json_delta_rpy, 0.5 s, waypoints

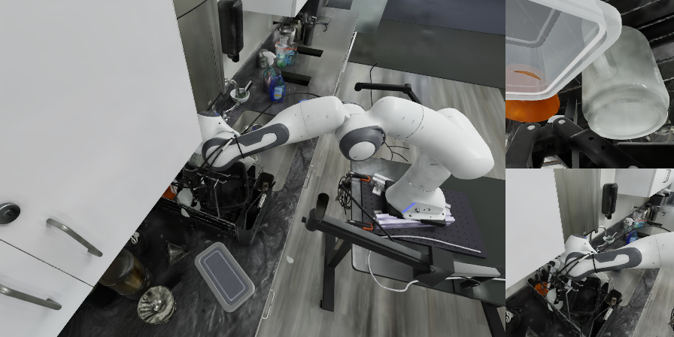R 842 257 285, 23 45 -86, -86 50 4, 87. Camera 479 675 1067, 15 -62 -77, -97 -24 0

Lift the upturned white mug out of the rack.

{"arm": {"position": {"x": -0.5, "y": 0.8, "z": 1.2}, "rotation": {"roll": 0.3, "pitch": -0.3, "yaw": 0.1}, "grip": 0.50}}
